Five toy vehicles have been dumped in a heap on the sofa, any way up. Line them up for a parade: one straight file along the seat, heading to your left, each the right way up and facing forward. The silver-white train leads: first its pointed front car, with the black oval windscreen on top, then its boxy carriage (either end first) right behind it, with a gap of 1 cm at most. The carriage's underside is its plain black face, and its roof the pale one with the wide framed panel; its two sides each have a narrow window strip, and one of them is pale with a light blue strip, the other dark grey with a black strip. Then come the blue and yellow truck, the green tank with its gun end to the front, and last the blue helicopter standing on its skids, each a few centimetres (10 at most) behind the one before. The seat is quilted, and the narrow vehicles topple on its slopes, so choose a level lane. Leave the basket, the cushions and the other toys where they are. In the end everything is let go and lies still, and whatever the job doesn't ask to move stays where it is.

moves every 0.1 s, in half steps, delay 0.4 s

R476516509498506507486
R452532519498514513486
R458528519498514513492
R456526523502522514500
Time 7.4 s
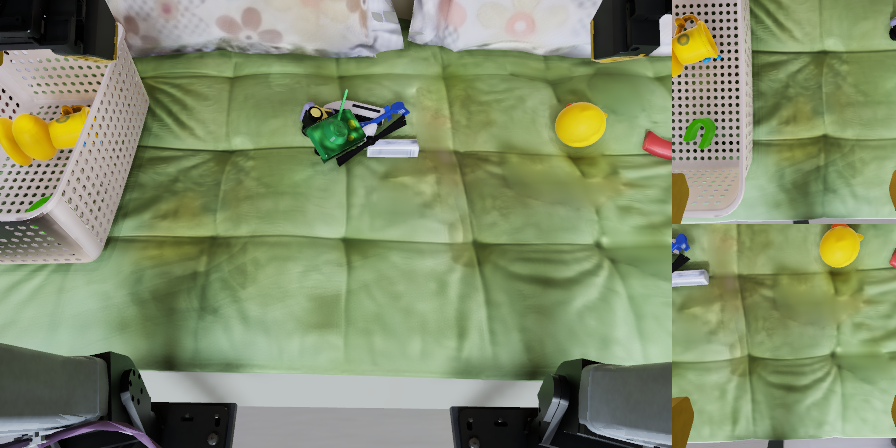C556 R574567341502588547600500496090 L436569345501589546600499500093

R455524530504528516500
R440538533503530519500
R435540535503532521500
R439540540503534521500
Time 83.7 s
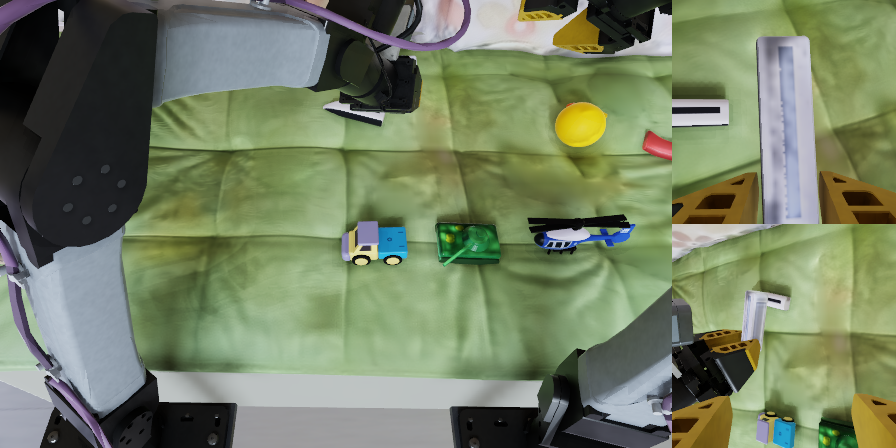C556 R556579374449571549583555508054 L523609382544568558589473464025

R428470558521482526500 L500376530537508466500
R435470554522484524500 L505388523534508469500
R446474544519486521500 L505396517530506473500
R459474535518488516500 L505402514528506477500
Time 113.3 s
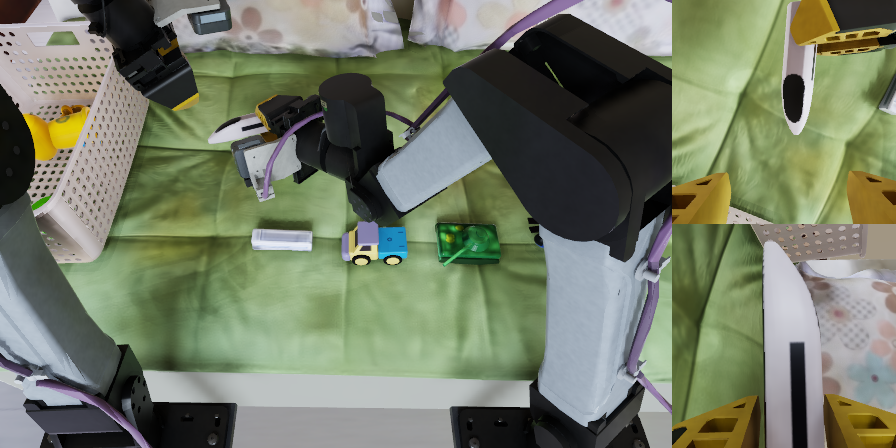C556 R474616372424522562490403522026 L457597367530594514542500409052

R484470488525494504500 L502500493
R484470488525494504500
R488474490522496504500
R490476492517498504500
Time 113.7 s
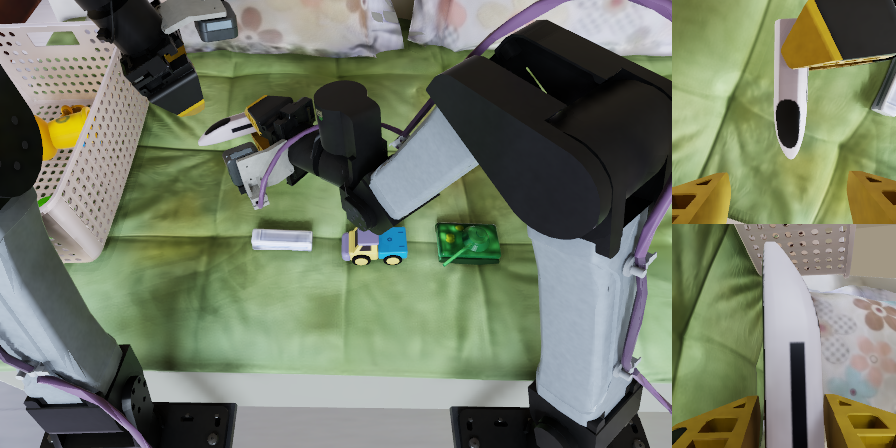C556 R472614371423516561490401513026 L458599366532594510540496409052

R496476496514498503500
R497478497513500505500
R499478499511500506500
R499478499510500505500
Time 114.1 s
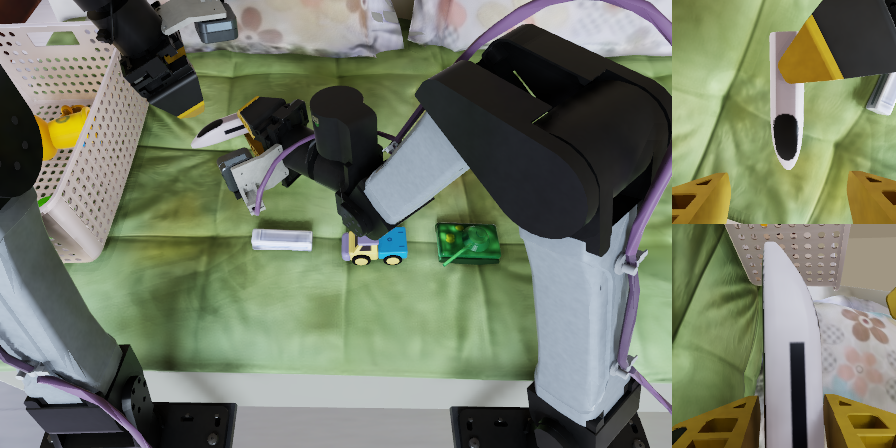C556 R470613370421513560489401507026 L458599365532594509540495409052

R500484497508500503500
R500490497506498503500
R500492497
R500496500
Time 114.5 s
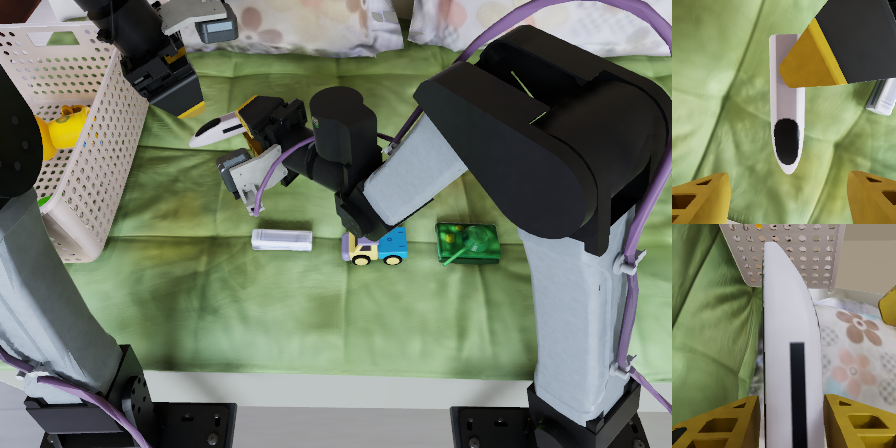C556 R469612370421510560490401503026 L458599365532594509540495408052

hold
hold
hold
hold
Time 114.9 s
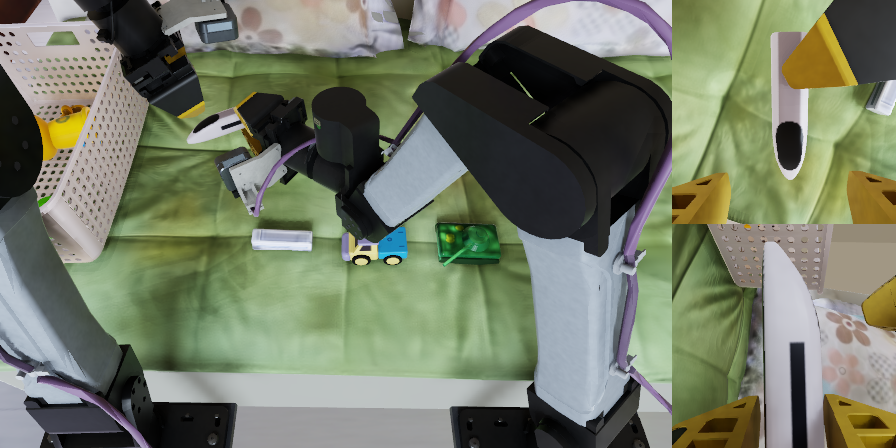C556 R469610369421507560492400501026 L458599365532594509540495408052

hold
L507514502500500500507
L515530502499502499507
L520542504
L519542512
L512528519507498499500
L509522524508498500500
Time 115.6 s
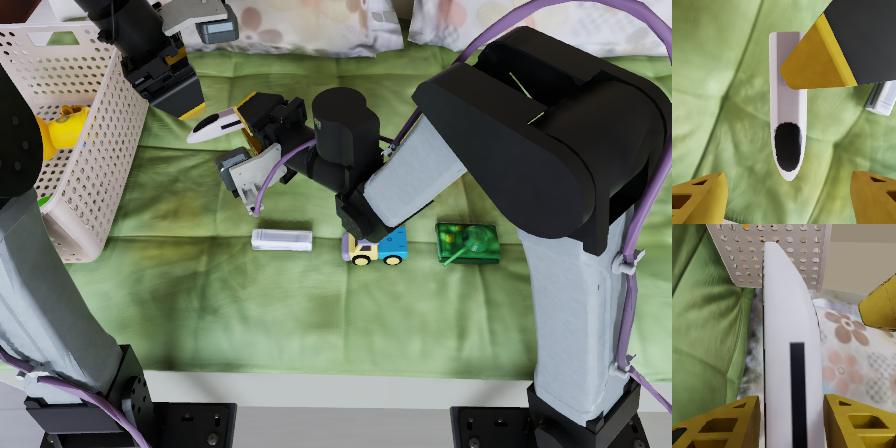C556 R469610369421507560492400501026 L460601363532595506539492408059

L507520523510498499500
L508522520507498499500
L505520517506498500500
L505514520507498499500
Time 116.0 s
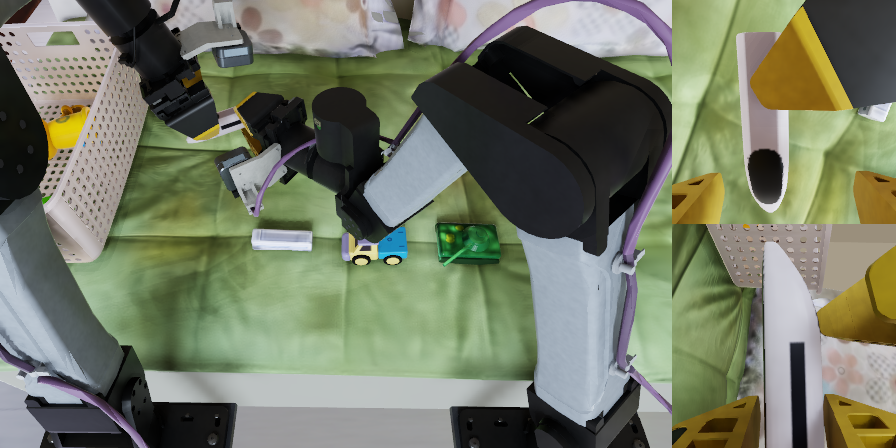C556 R469610369421507560492400501026 L462606363532595504539491408059

L506518519507498499500
L506522516
L506520516
L504514516506500500500
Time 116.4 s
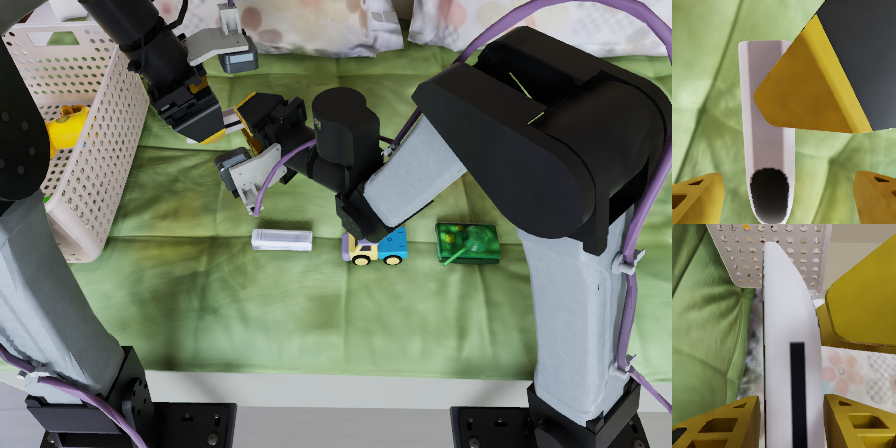C556 R469610369421507560492400501026 L463608364532595505539492408059

L502508517506500500500
L501508516
L499508514
L499508514506500500495
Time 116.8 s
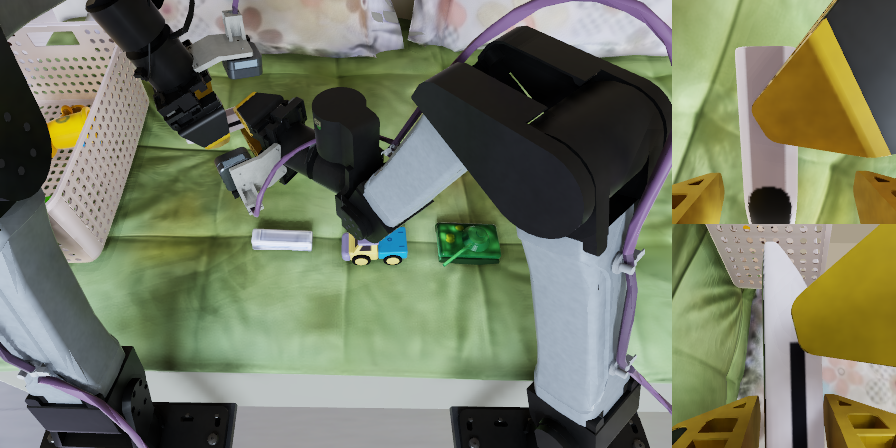C556 R469610369420507560492400501026 L464610364532595505539492408059

L499506514506500500495
L499506511504500499491
L498504507503500500491
L500504503500500500491
L499502501500500500491
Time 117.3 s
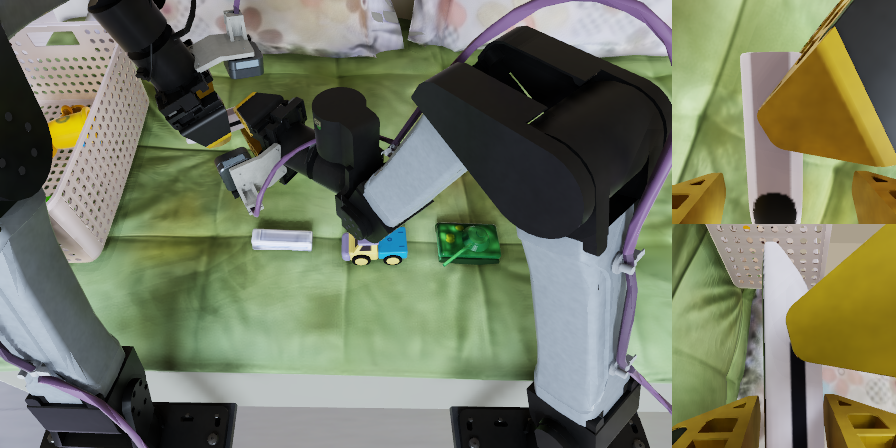C556 R469610369420507560492400501026 L464611365532594507539493408053

L500500500500500500491
L500498500500500500491
L499498499500500500491
L499498499500500500491
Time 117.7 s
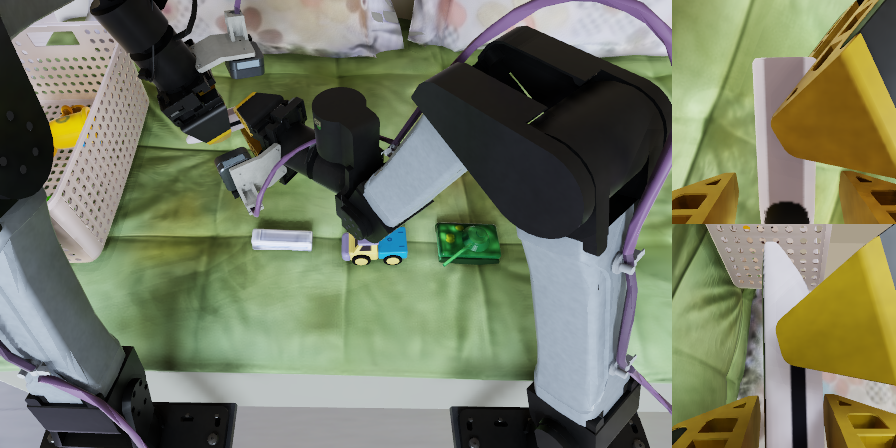C556 R469610369420507560492400501026 L464611366532594507539494408041

L499498499500500500491
L499498499500500500491
L499498499500500500491
L499498499500500500495
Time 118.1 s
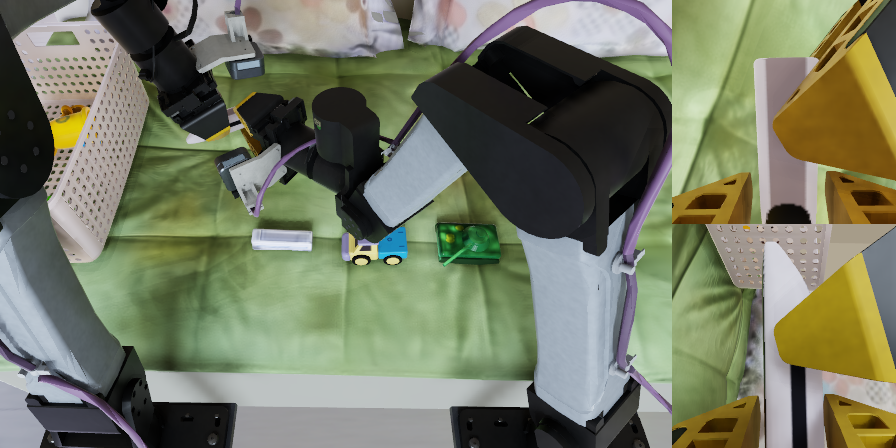C556 R469610369420507560492400501026 L464612366532594507539494408027

L499498499500498500495
L499498499500498500495
L499498499500500500506
L499500499
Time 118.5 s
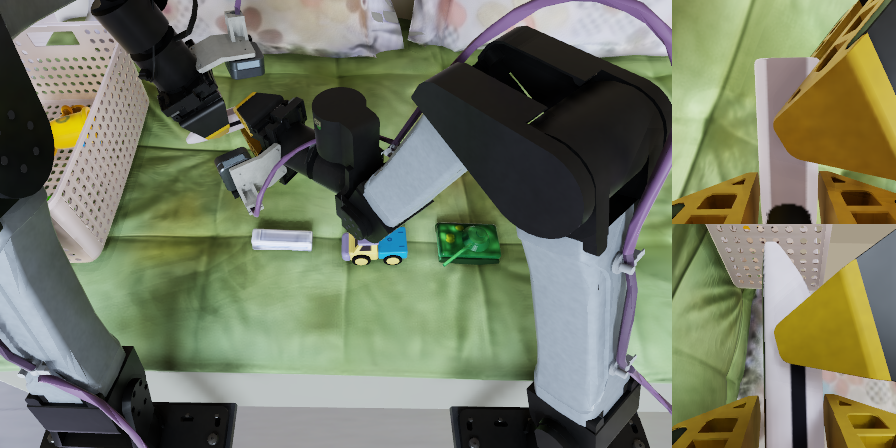C556 R469610369420507560492400501026 L464612366532594508539494408024

hold
R500500500499500499518
R500500500499502499518
R500500500500502500511
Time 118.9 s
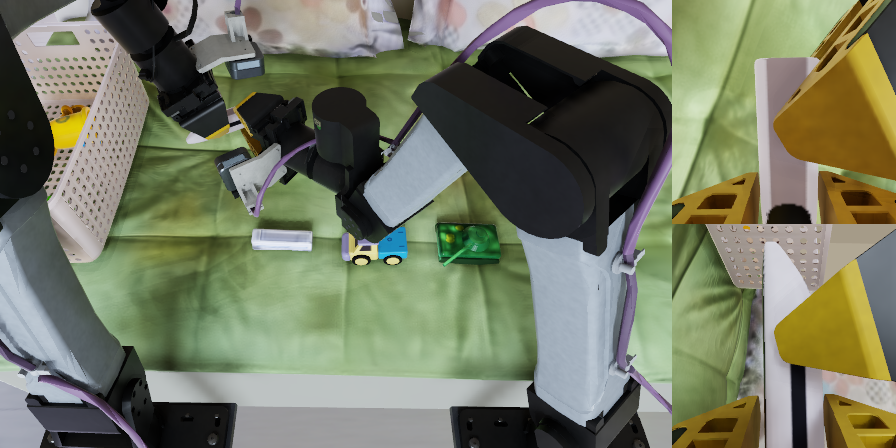C556 R469610369420507560492400501026 L464612366532594507539494408024

hold
R501496501
R501496501
R526494484
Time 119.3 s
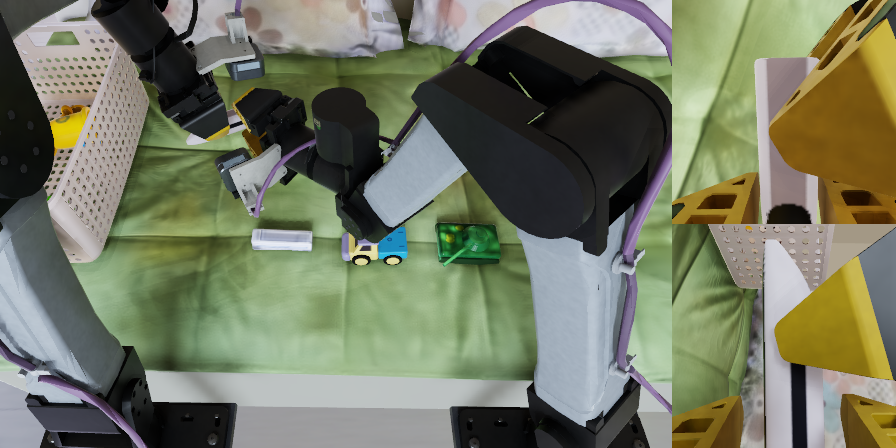C556 R469611369420508560491400502043 L464612366532594507539494408024

R550492465499502501500
R545486467
R555466474492510510500 L501494504
R563452483487518515500 L501494504
R573442488478526520500 L494512481503508500500
R572440499473532524500 L486528461504518502500
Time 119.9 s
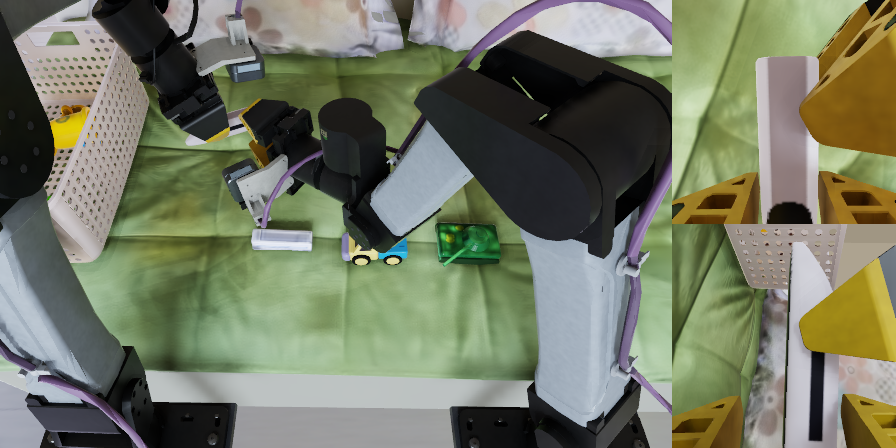C556 R474614364421512560489401505044 L464612365532595506539493408024

R562452506471534521500 L482544438506528503500
R558472507469532517500 L478540434508534503500
R554484505470530514500 L476534444514536503500
R555488504471528513500 L474536448515538502500
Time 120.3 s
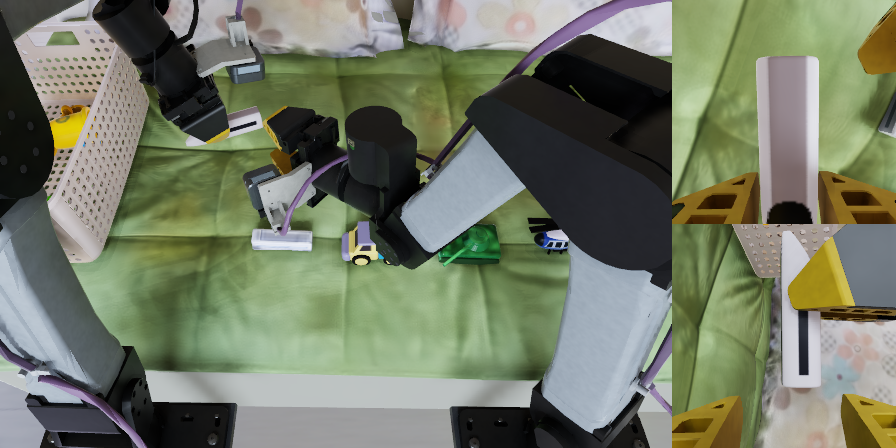C556 R482609361425512565496401515044 L464615362532595504537491407024

R556486505471528513500 L474542445514540503500
R555482504474528513500 L474542445513538505500
R561480501470532514500 L475550449513536505500
R565480500467534517500 L474556454513534505500
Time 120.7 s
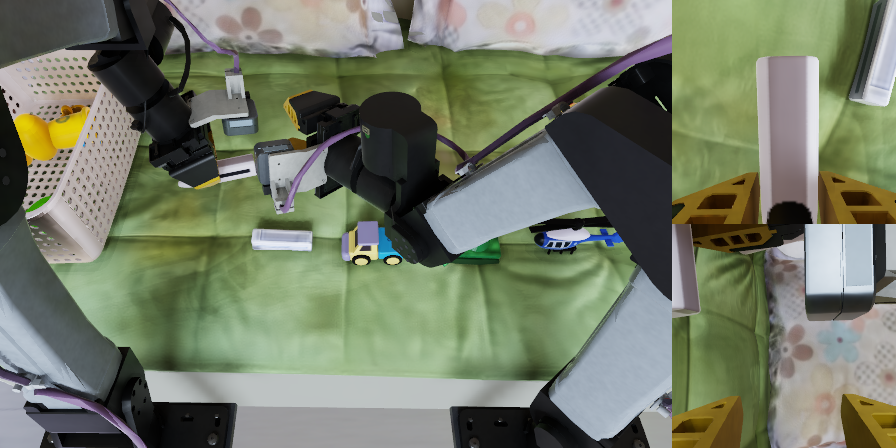C556 R488606361433517572507404529044 L461623350532595499523491403024

R554486500473528511500 L479542471511526506500
R557488500471528513500 L482540486511520506500
R559488500467530514500 L489542499511514506500
R566476502464534517500 L489534499508510506500
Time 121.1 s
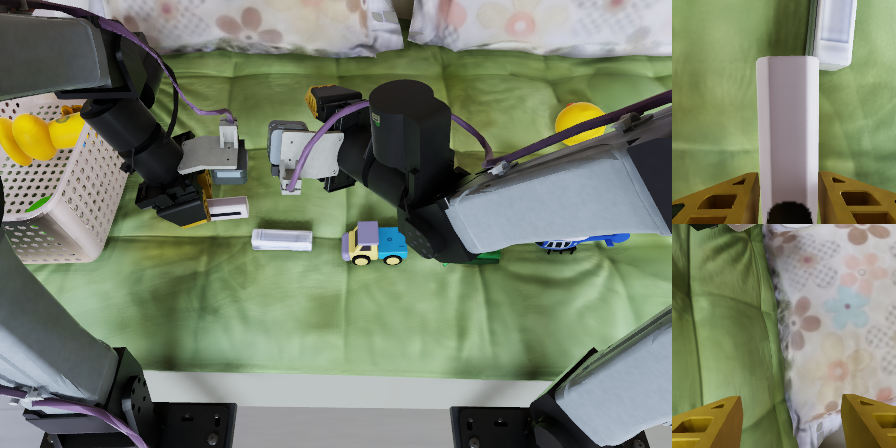C556 R495603361441523577517410540044 L458631340532595496507493400024

R569462502465538521500 L489522497504506504500
R568456503465538521500 L489512499503504503500
R568462500464538520500 L490510495
R569470499462538518500 L492510491
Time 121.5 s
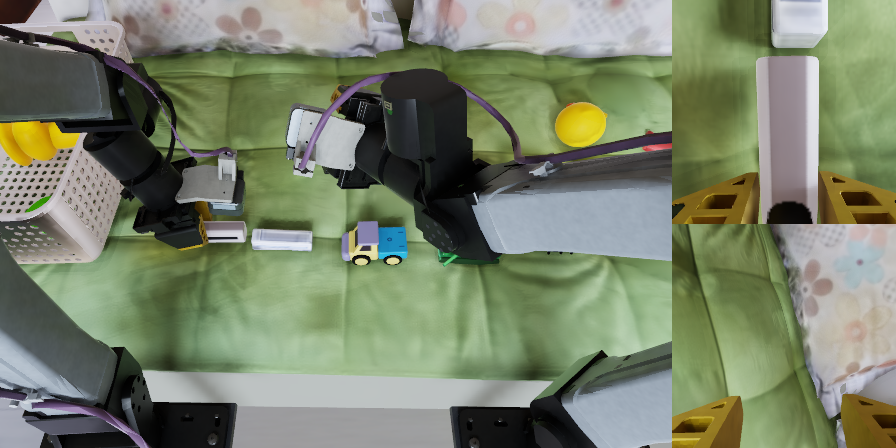C556 R503603360450534579527419552044 L457637338531595497500497400024

R568472495461536519500 L495510488
R570472490461536519500 L495508488
R568468489462536518500 L495506494
R566468486464536520500 L496504496
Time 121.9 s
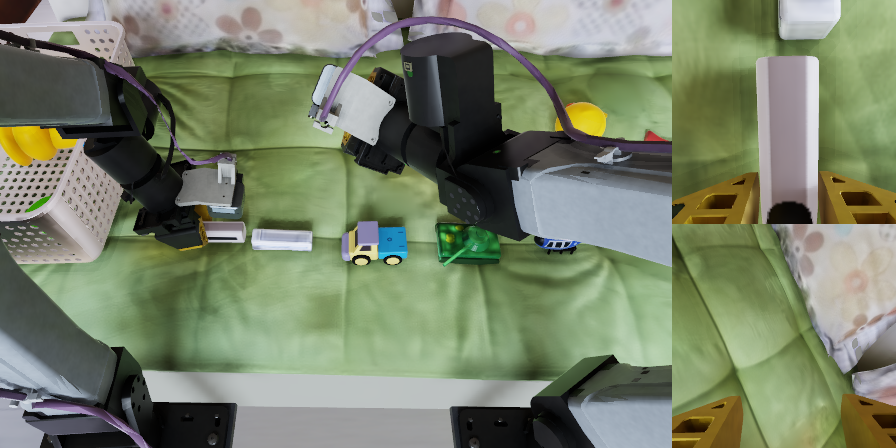C556 R512598361461546580546435560044 L456638339531595499499500400024

R564468485462534521500 L497504497
R565470482462534521500
R563468480462532521500
R558470477462530521500
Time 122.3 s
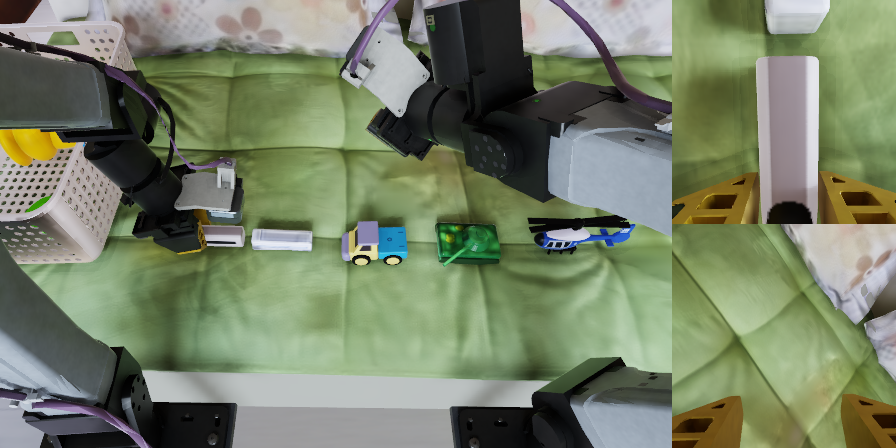C556 R522595361472558576563451561044 L456638338530595499498499400024

R555476477459530521500
R553484476457528521500
R552492474454528521500
R551492473454528521500
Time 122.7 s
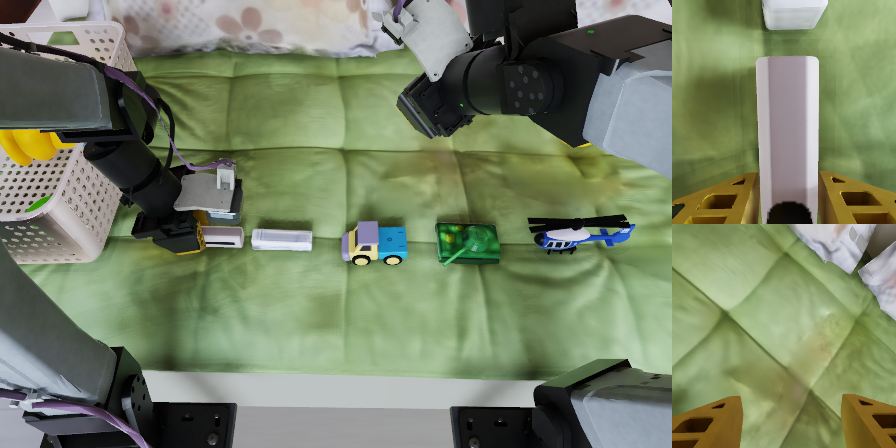C556 R533590361480568571578467554044 L456639338530595498498499400024

R547490471457526521500
R531492472467518517500
R524496470468514516500
R518496473472512514500
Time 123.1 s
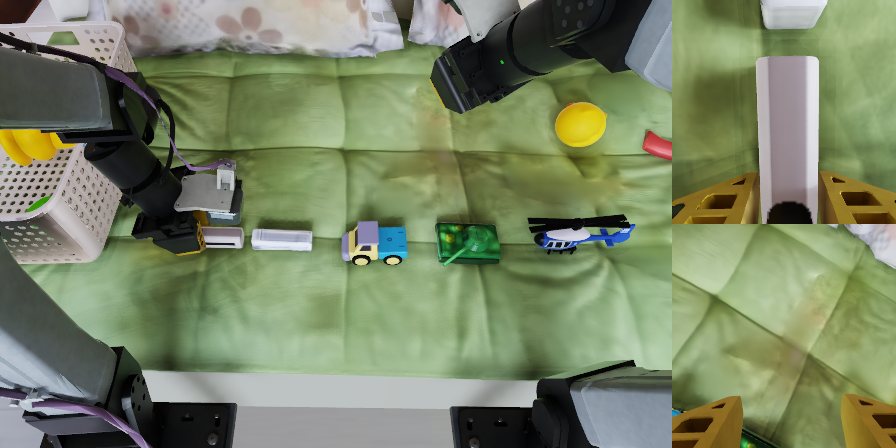C556 R541587361484577561587482545044 L456639338530595498498499400024

R519490480475512514500
R518490481480510513500
R512490481484506509500
R509490481484506509500
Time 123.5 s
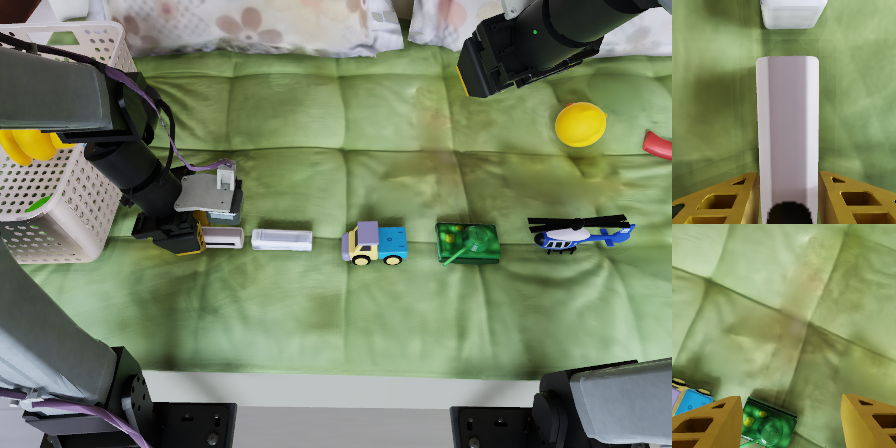C556 R547586359485585550593495536044 L456639338530595498498499400024

R509490483484506509500
R513488485484506509500
R511490485487506509500
R504492483490504507500
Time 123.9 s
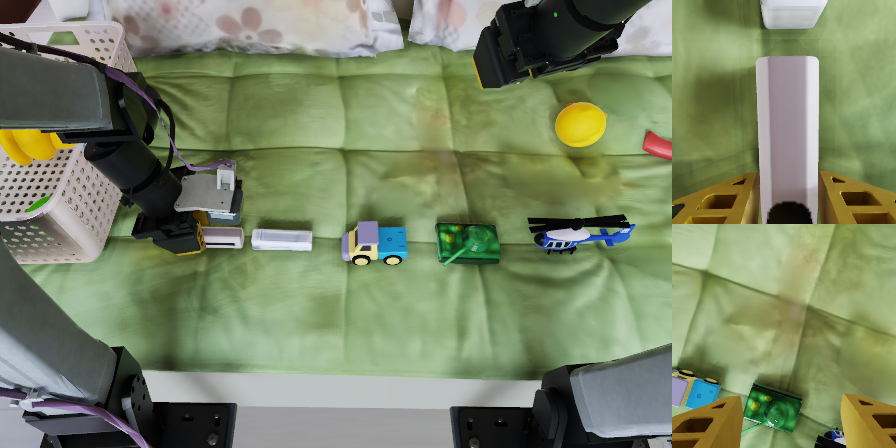C556 R550585358485588545595501531044 L456639338530595498498499400024

R499494484493500507500
R496494487494498505500
R496492490496498504500
R498492491
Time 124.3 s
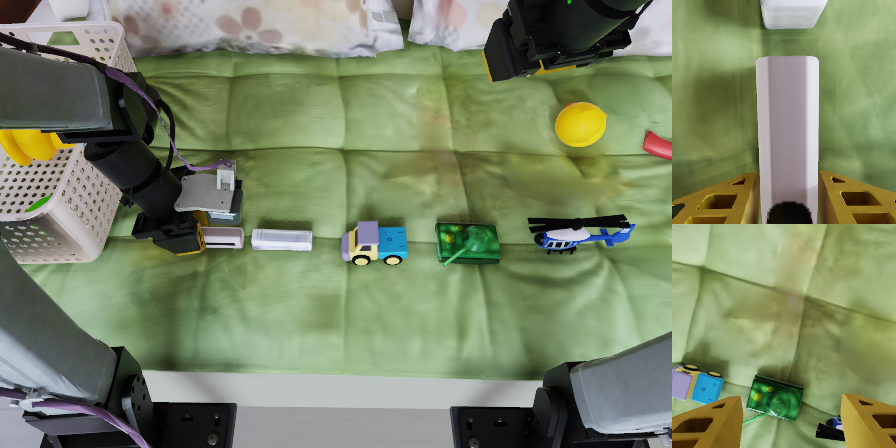C556 R552584358485590542596504527044 L456639338530595498498499400024

R499492493
R499496493
R499500496
hold
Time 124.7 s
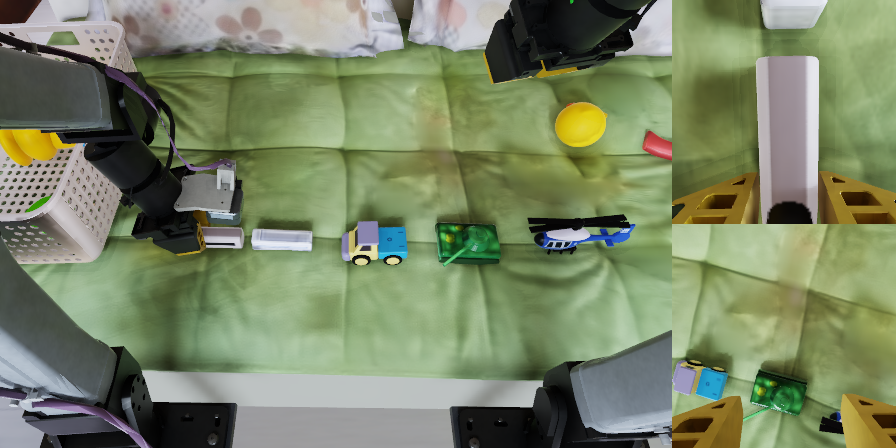C556 R552584357484590540596506527044 L456639338530595498498499400024

hold
hold
L507500499
L511500498501500499500
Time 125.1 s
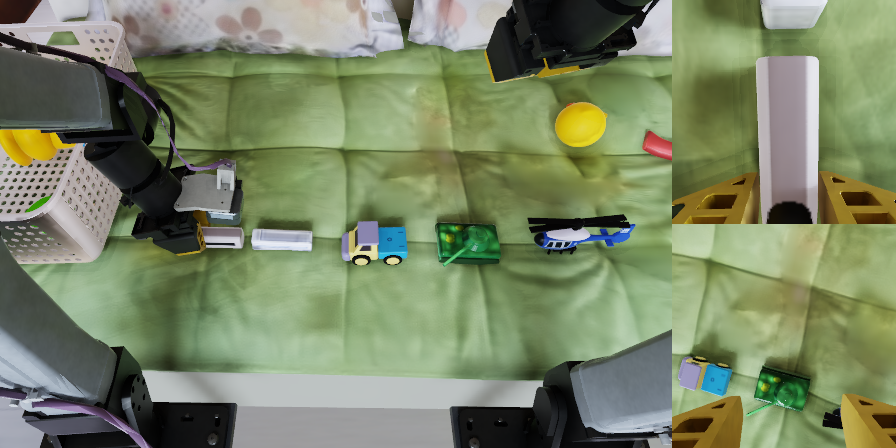C556 R551583356482590539596507527044 L456639338530595498498498400024

L513500499
L514498501
L521494505507498499500
L521494505507498499500
L517492506507500499500
L512490508509500498500
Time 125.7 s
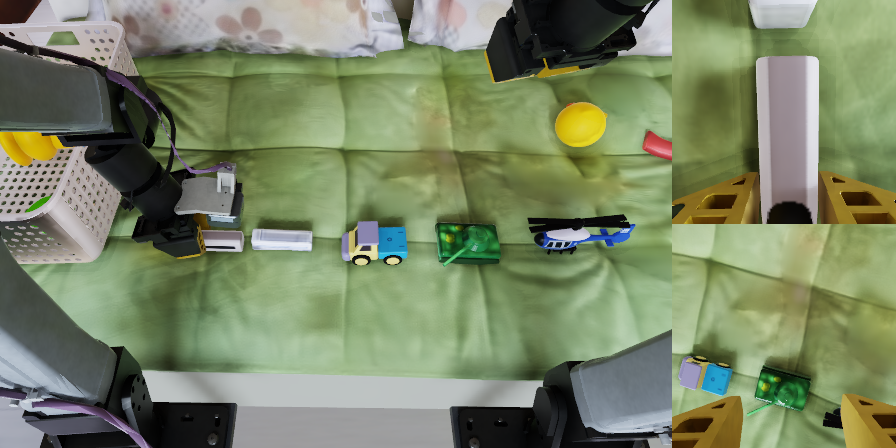C556 R551583356482590539596507527044 L456640337530595497499497400024

L510490508509500498500
L510490508509500498500
L511488509507500499500
L510490508506500497500
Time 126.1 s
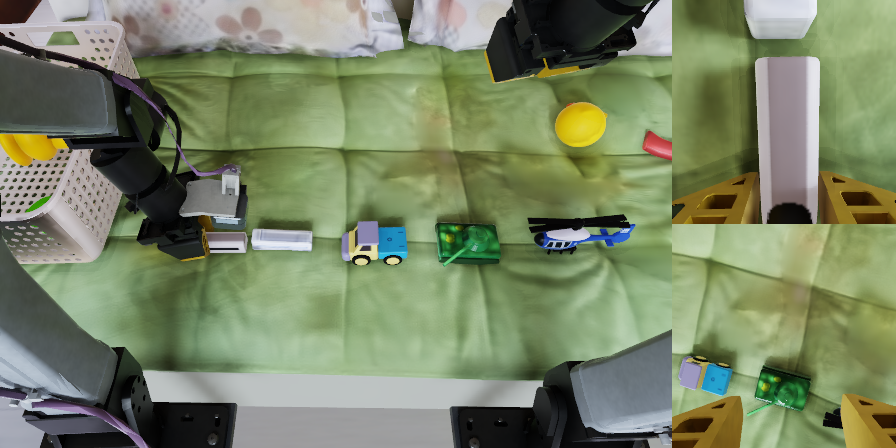C556 R551583356482590539596507527044 L457640337530595497499497400024

L507490507
L503492506
L501494504
L501496504
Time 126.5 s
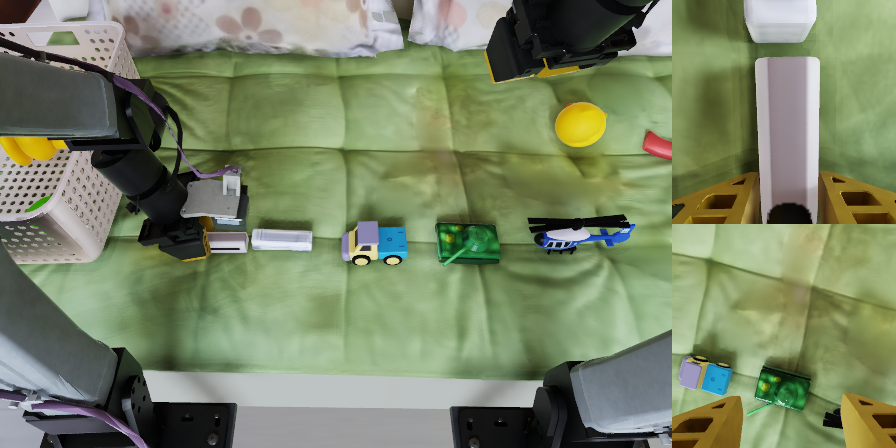C556 R551583356482590539596507527044 L458640337530595498499498400024

hold
hold
hold
hold
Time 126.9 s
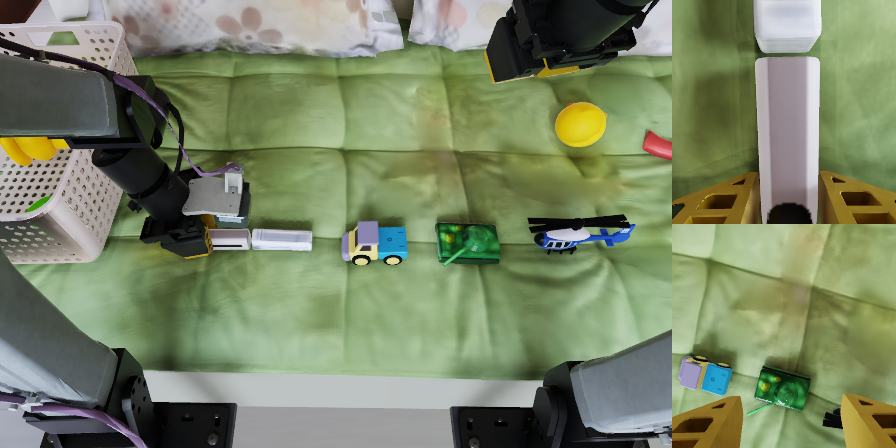C556 R551583356482590539596507527044 L458639337530595500499500400024

L499502501
L499506501
L499510501
L500514500
L500514500
L500514497
L499514493497502500532
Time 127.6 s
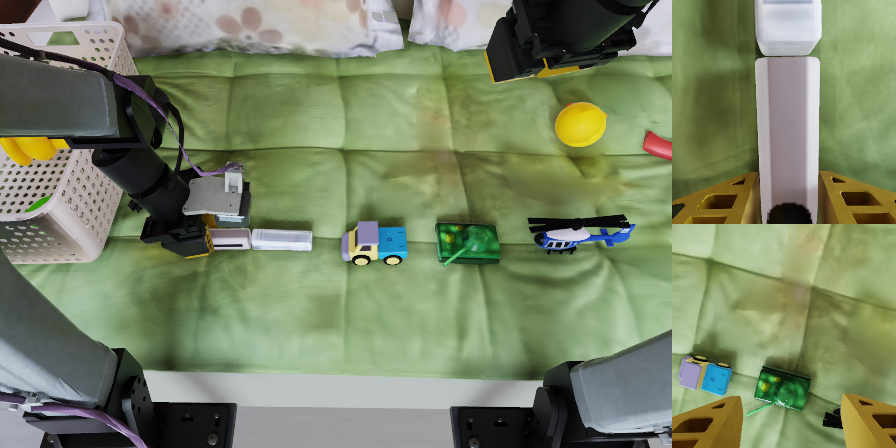C556 R551583356482590539596507527044 L458639338531595500499501400024

L500514492496502501532
L499514490496502501518
L500512492
L499510493
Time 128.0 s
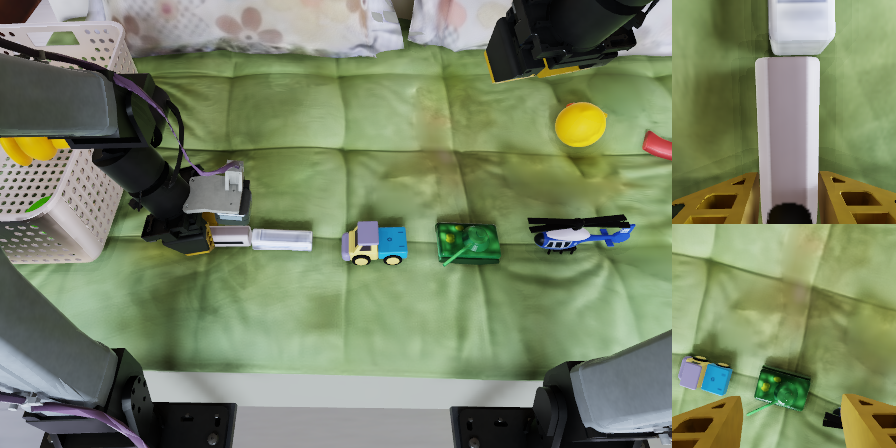C556 R551583356482590539596507527044 L458639339531595502499502400037

L499508496
L494484497
L490460498
L485422498
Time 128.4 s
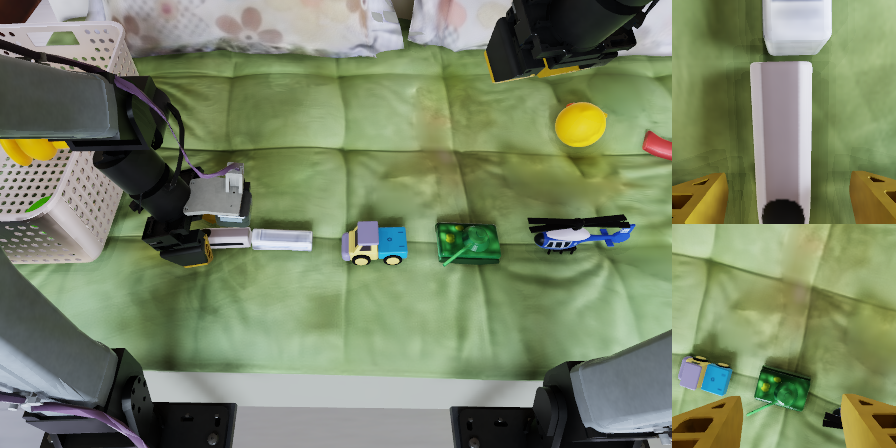C556 R551583356482590539596507527044 L459640338531595501499501400055

L482388498
L479360498
L482350486
L487370474493502501500
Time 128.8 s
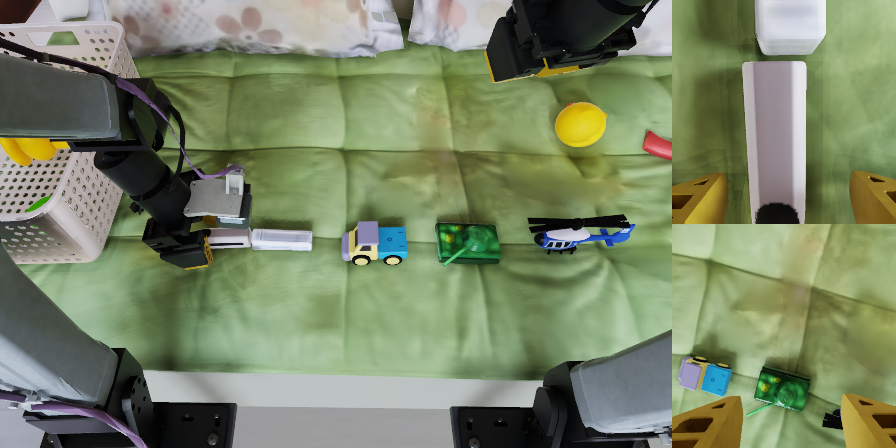C556 R551583356482590539596507527044 L458637339531595500499500400055

L490390466490502501500
L493430460487502501500
L495454464490502501500
L497470470493502501500
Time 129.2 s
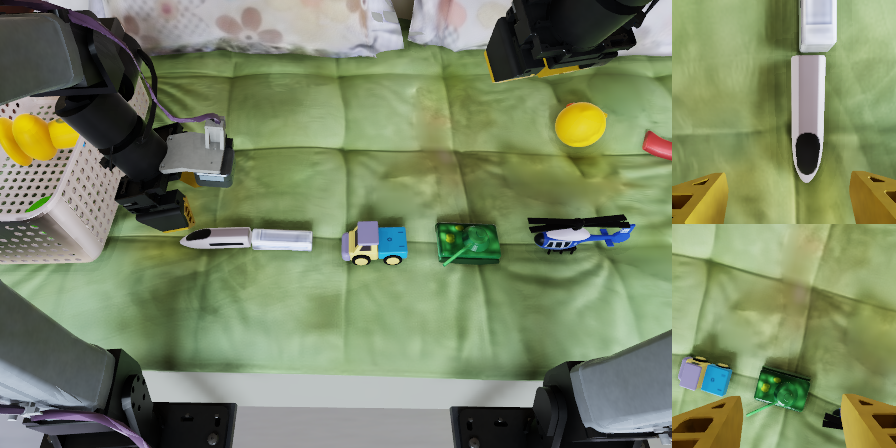C556 R551583356482590539596507527044 L455619343531595505499505400055

L497472479
L495472486
L495472488
L496476490
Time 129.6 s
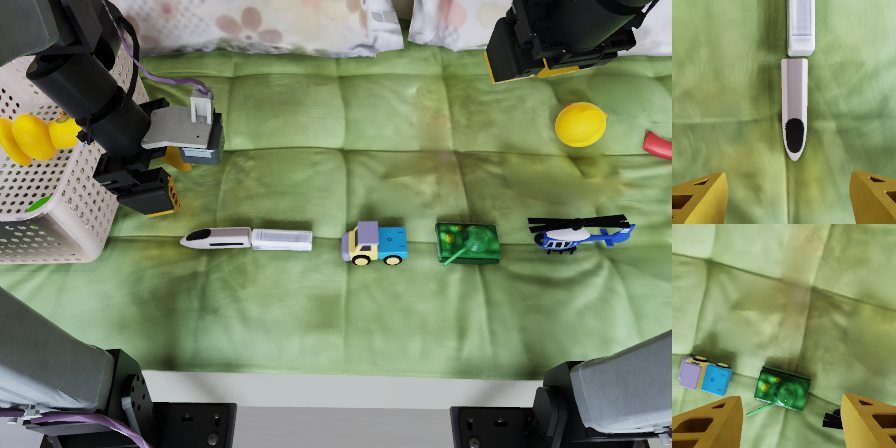C556 R551583356482590539596507527044 L455613340531595500499500400055

L498484491
L497494494
hold
L497502503
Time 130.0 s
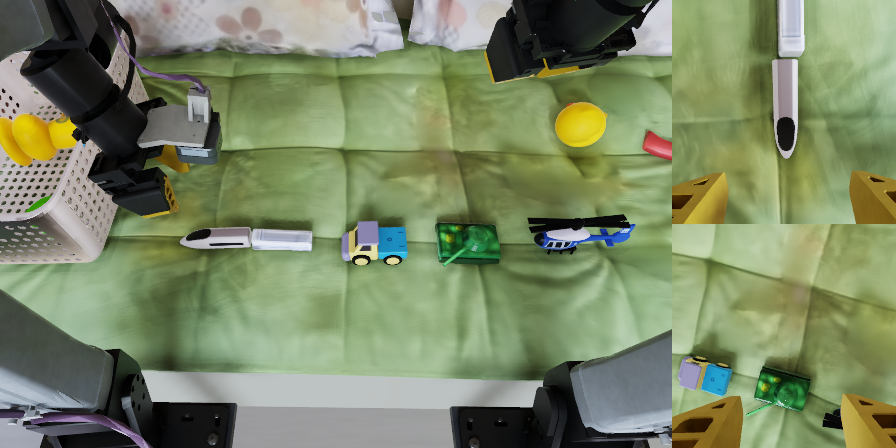C556 R551583356482590539596507527044 L455611339531595500499500400055

L497502503
L497502503
L497504503
L499504501
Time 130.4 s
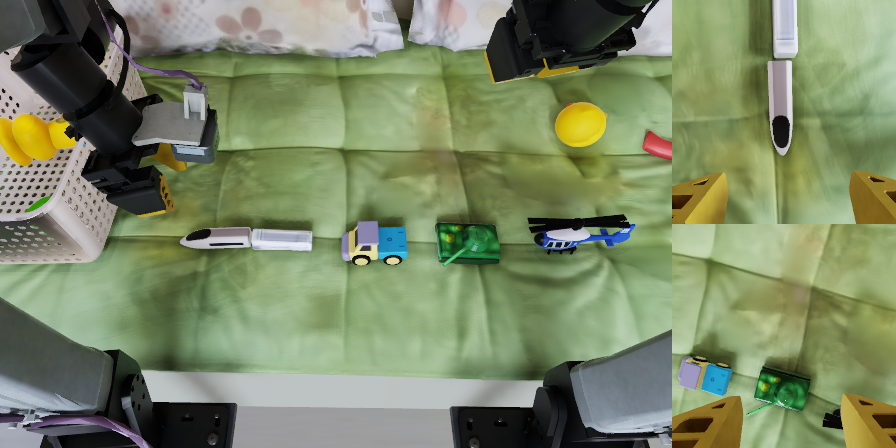C556 R551583356482590539596507527044 L455610338531595500498500400055

hold
hold
hold
hold
hold
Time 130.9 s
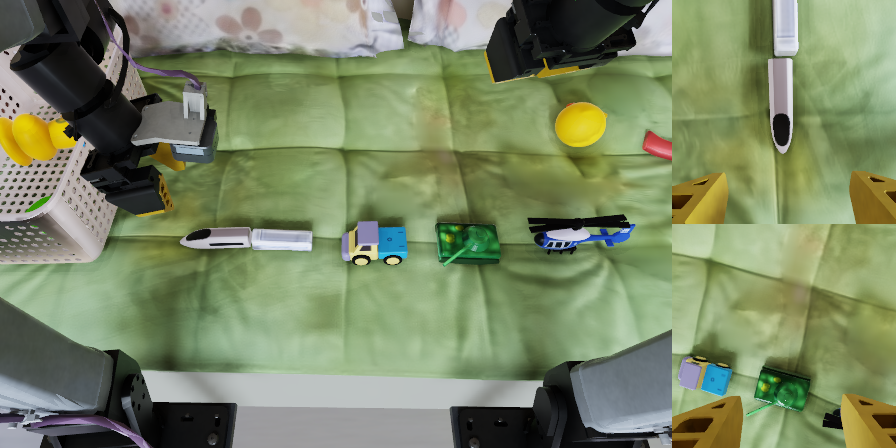C556 R551583356482590539596507527044 L455610338531595500499500400055

hold
hold
hold
hold
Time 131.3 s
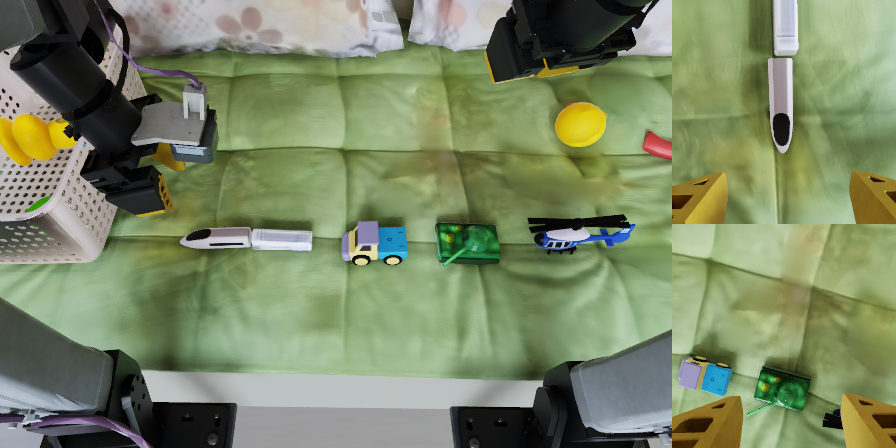C556 R551583356482590539596507527044 L455610338530595500499500400055

hold
hold
hold
hold
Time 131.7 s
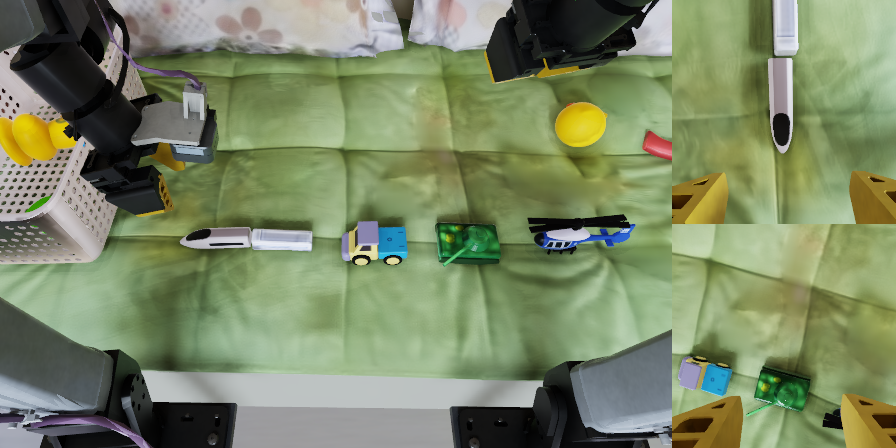C556 R551583356482590539596507527044 L455610338530595500499500400055

hold
hold
hold
hold
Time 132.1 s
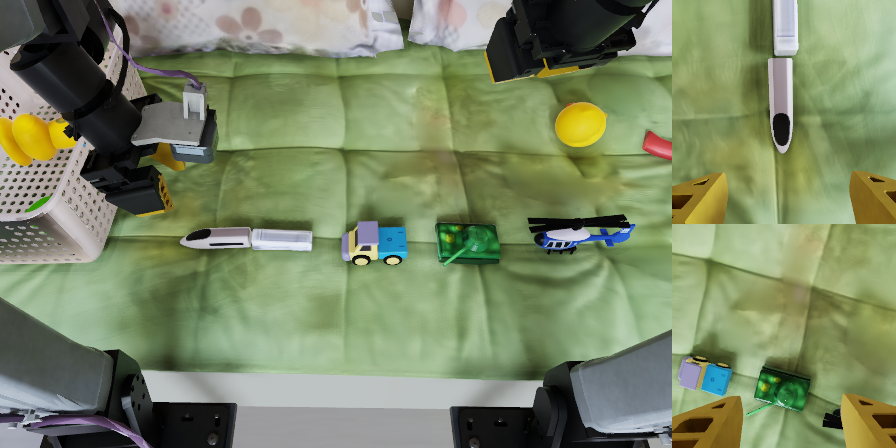C556 R551583356482590539596507527044 L455610338530595500499500400055

done
